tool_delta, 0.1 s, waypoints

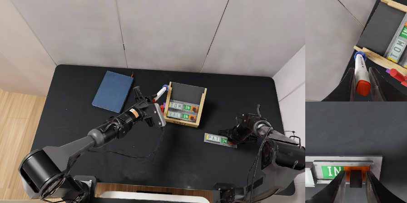R 379 988 247, -2 100 -9, 98 0 -21, 24. L 16 781 367, 58 45 68, 38 59 -71, 17. Camera 1012, 1 91 41, 100 -1 0

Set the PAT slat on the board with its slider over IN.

R500501501500501500499 L497501502500499501483
